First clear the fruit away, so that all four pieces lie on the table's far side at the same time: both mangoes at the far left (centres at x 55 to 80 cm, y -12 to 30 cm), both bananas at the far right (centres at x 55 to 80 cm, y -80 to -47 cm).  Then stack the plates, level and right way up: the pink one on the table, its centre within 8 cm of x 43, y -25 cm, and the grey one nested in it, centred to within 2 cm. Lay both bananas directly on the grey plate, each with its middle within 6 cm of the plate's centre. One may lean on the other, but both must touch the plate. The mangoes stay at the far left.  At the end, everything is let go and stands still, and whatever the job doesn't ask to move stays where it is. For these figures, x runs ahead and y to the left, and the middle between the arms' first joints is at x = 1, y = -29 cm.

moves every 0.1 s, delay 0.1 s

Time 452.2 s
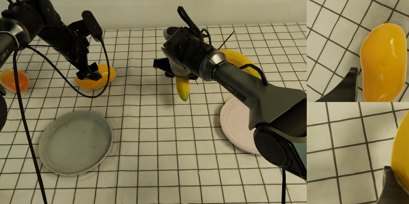C552 R516632378508585552599501483034 L453622377525590535547521414086

R498485497 L498495497
R498487498 L498495498
R497490498 L498495498
R497493498 L498496498
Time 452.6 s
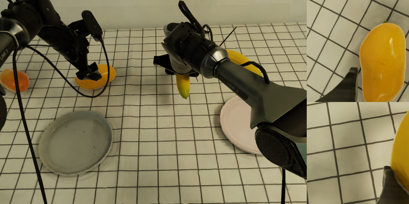C552 R516629378508585552599501483034 L453621377525590535547520414086

R497494498 L498496498
R497494498 L499498499
R497494498
R497494499
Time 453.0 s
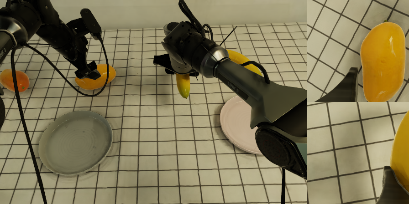C552 R516629378508585552599501483034 L452620377524590535547521414086

R498496499
R499498499
hold
R499502499
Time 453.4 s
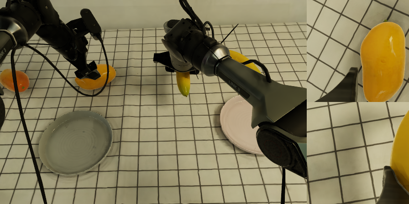C552 R516627378508585553599501483034 L452620377524590535547521414086

R500502499
R500502500
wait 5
R507501503
R515501507499499499490
R524502512
R534501517498499500490
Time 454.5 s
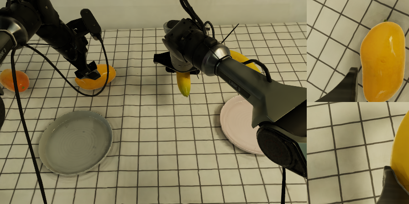C552 R518628378508585551599500485034 L452620376524591535547521414086

R541501519
R542500519499499500490
R541499518
R541498516
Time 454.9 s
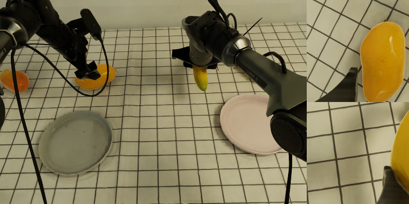C552 R531629384508587549599499486034 L452620376524591535547521414086

R541497515
R542497514
R542497513
R543497512
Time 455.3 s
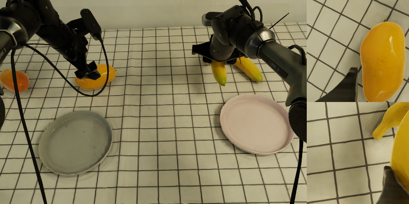C552 R544629388508587548599499486034 L452620376524591535547521414086

R543497511
R543497511
R543497509
R544497508
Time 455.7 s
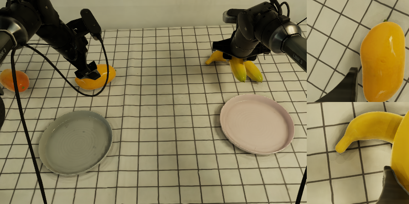C552 R558630391507587548599500486034 L452620376524591535547521414086

R544498507
R544499507503500500490
R544501505504501500490
R543503505504501500490
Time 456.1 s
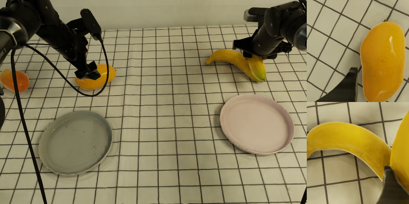C552 R571631392507587548599500486034 L452620376524591535547521414086

R543506504504502500490
R542508504504502500490
R537514503504502500490
R532519503503501500490
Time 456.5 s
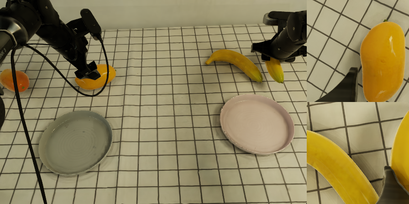C552 R583634393508586550599500485034 L452620376524591535547521414086

R520522503
R512523503
R506521502
R504516501
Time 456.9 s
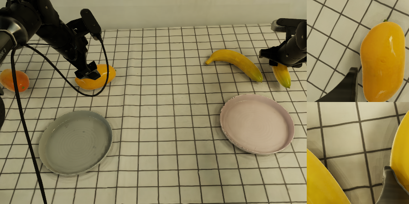C552 R589640393508586551599500485034 L452620376524591535547521414086

R504510501
R504506501
R504504501
R504504501
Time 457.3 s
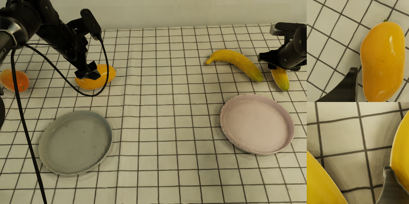C552 R589642393508585551599500485034 L452620376524591535547521414086

R504504501501501500523
R504505501501501500523
R504494498501501501519 L505501493497499501460
R503483495 L510501486495497502460
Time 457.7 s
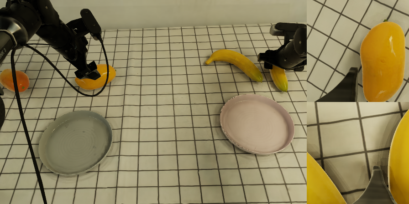C552 R589642394508585552599500485054 L452620376524591535547521414078

R504472487498501501500 L516501476493495503460
R504463481496501501500 L524500470492494504473
R505469472493501503500 L526498466492494505486
R507478466491501504500 L524499464493493505500
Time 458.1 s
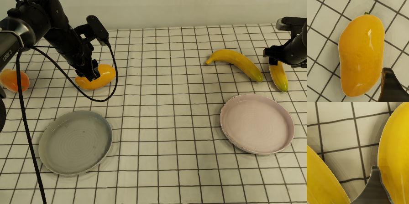C552 R590633389507586550599501483056 L458622367517595527552514416025

R507488461489501505500 L521499462493493506500
R506493459488500506500 L519499461494492506500
R503496459488500507468 L517499460495492507500
R502497459488499508468 L515499459496492508500
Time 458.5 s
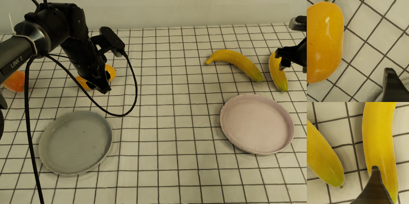C552 R593631377502592539598505482042 L464622354508598520559512420025

R500497459488499509482 L513499459497493509500
R498498459488499509500 L510498459498493509500
R496498459489499510500 L507499459499492509500
R494499459489498510500 L505500459500492509500
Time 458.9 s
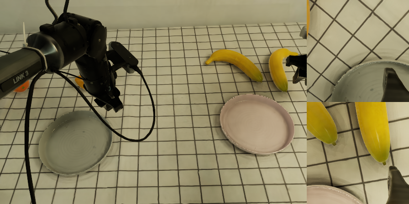C552 R593630366494596528597512481024 L467622342498599517563514424025

R492499459490498511500 L502503459502492510500
R490500459491497512500 L500505459503492510500
R488501460492497513500 L497509461505493510500
R487501462492497512500 L496511465506494509500
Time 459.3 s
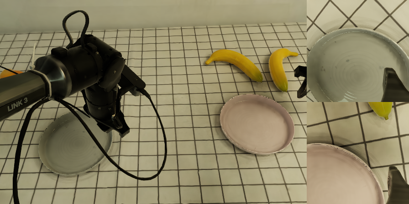C552 R592631353482597518596521480024 L468624327484597516568522430025

R490500473495498509500 L498508479506496505500
R490500477496498508500 L499509485506497503500
R490501480497498507500 L500509488506499502500
R491501481497498507500 L500510488505499502500
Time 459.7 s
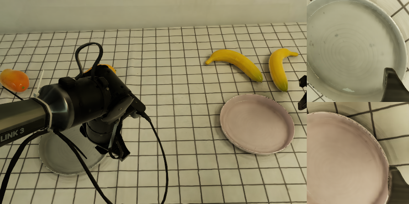C552 R589632344473595513594529480024 L465627318475595519569531435025

R491500483497498506500 L501509490505500502500
R494499488498499504500 L502505495504500501500
R494499489498499504500 L503504496503501500500
R494499490498499504500 L503504497503501500500
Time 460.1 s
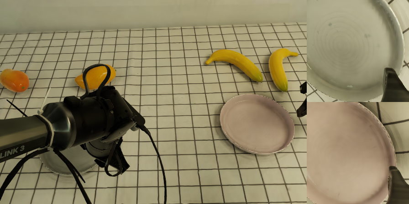C552 R587633340468594511592534480024 L464631314472593521569535437025

R494500490498499504500 L503505496503501500500
R494500490498499504500 L503505496503501500500
R494500490499499504500 L503505496503501500500
R495499490499499503500 L503505497503502499500
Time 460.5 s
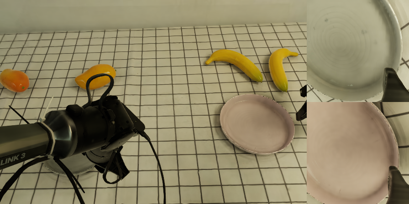C552 R586634338465593509591536479024 L464633312470593523569537438025

R496498492499499502500 L503503499
R497497495 L504500500
R498497497 L504499501
R498497497 L504499501
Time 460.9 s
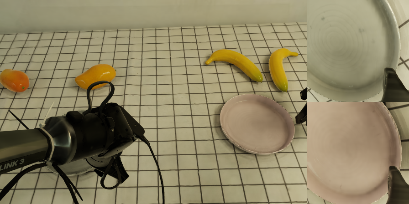C552 R586635336464593509591537479024 L464634311471593524569538438025

R498497497 L504499501
R498497498 L504499501
R498498498 L503499501
R498499498 L502499501
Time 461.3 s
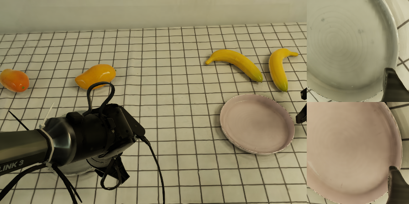C552 R585634336464593509591537480024 L464634311472593525568538438025

hold
hold
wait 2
R499508501 L498507503
R498516502 L496514505
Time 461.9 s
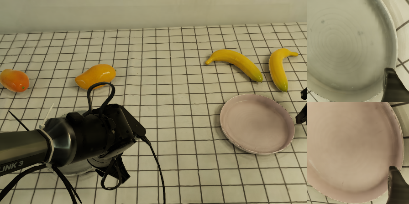C552 R585634336463593508590538480024 L465634311472593526568538437025

R496521503500499501500 L494519506
R494525505 L492522505
R493524504 L492520504
R493521504 L492518504
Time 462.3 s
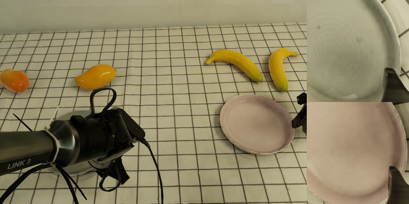C552 R584640336462592507590539480024 L464639313473593527568538437025

R495515503 L494513502
R497510503 L496508501
R498506502 L497505500
R498506502 L497504500
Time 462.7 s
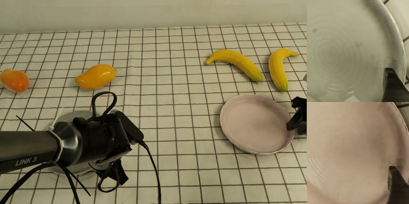C552 R583642336462592508590539480024 L463641314474593527568538437025

R499506502 L496504500
R499506502 L496504500
R499504501 L497503500
R500502501 L498502500
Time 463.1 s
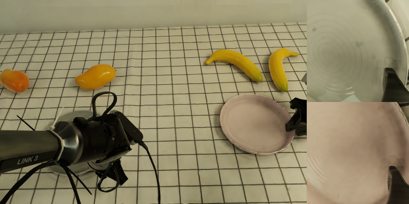C552 R582643336462592507590539480024 L462642314473593526568538437025

R500501501500500499476 L499501500499499501476
R500500500500500499476 L500500500500499501476
R500491500500501500491 L500490501500499500490
R500482500 L500481501
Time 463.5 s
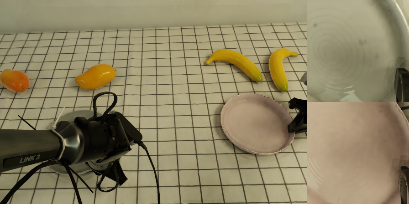C552 R582643337462592508590538480003 L462642314472593525568538438004

R500470500 L500469501
R501458500 L501460499
R501465500 L501469499
R502478500 L500482499
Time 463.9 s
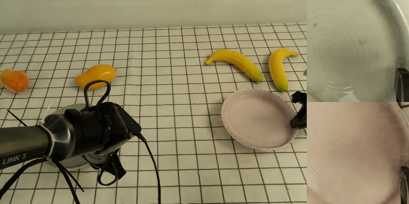C552 R582635337462592508590539480003 L462633314472592526569538438004

R503489499 L501491499
R503492500 L501494499
R503492500 L501494500
R503492500 L502494500
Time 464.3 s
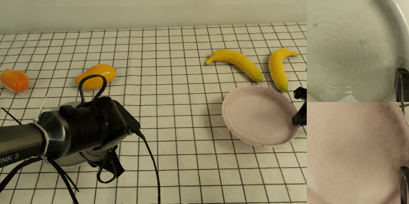C552 R581634336462592507590539480003 L462632314471592525569538438004

R503493501 L502495500
R503495501 L501497500
R501498501
hold
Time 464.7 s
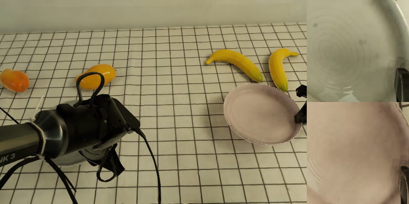C552 R582632337462592508590539480003 L462631314472593525569538438004

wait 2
R492500505
R485500509
R474500513500499499498
R466502516
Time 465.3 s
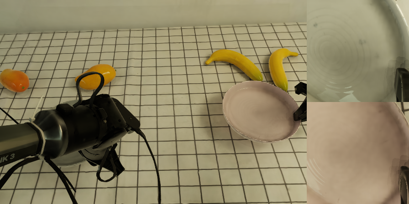C552 R579631339463592509590538480003 L462631314472593525569538438004

R461504517
R459506517
R458506516499501499498
R459506515
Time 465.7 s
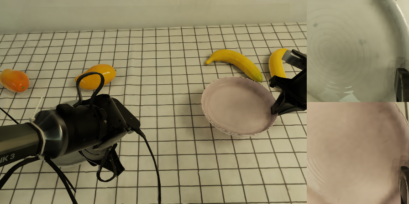C552 R565631343463593507591538481003 L462631314472593525569538438003

R458505513
R457505512
R456505510
R456506509
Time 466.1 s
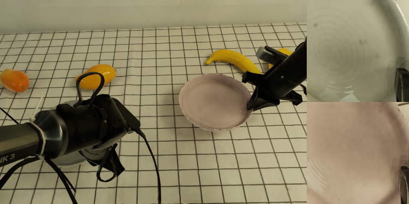C552 R552631346464593506591537480003 L462631314472593525569538438003

R456507507501500500498
R456507506
R456509505501500501498
R458510504
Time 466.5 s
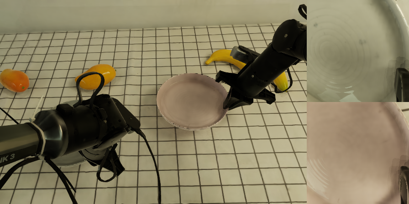C552 R539632347464593506591537480003 L462631314472593525569538438003

R470510503
R475513502501501501498
R479514502
R480515502
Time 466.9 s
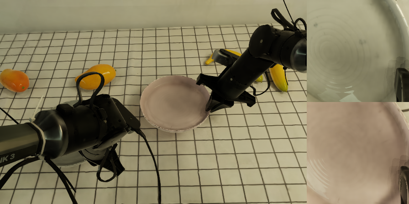C552 R529634347463593507591537480003 L462631314472593525569538438003

R482513502
R487513502
R490513502
R493514502
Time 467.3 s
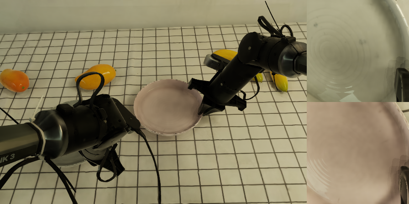C552 R525637347463593507591537480003 L462631314472593525569538438003

R494514502
R494513501
R495514499
R496515498
